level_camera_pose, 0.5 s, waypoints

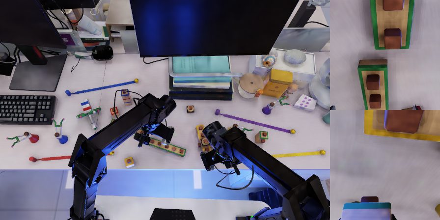R 231 889 225, 32 94 11, -33 0 94, 31. L -105 872 320, -27 96 9, -35 -1 -94, 59. Camera 945, -2 90 43, 100 3 0
R558722306532594511467500594031 L474718330473596509465499406059

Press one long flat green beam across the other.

R558722306532594511467500594019 L472722331473596510466500406060
